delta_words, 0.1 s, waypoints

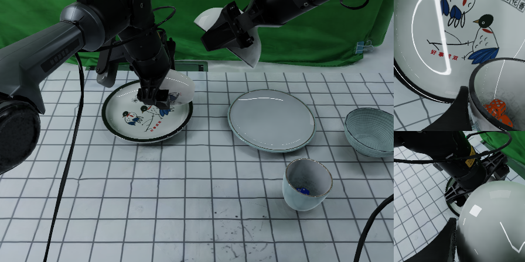R 51 255 432, -65 68 34, 56 13 82, 96. L -56 425 499, 21 93 29, 10 -32 94, 75. Camera 505, 1 74 67, 100 -1 0

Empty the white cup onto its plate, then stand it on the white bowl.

R right 0 tipnear 1 close 41 L right 8 up 6 near 5 tipnear 1 tipright 1 close 40
